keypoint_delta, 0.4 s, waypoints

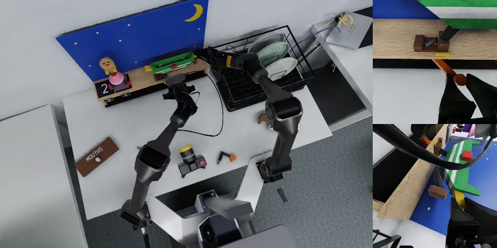R 46 856 555, -89 26 38, -32 -94 -11, 16. L -53 978 460, -25 70 67, 95 2 32, 31. Camera 1080, 0 96 28, 100 0 0

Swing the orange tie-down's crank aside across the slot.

R500500500494485498505515501 L515525496495451536486452533
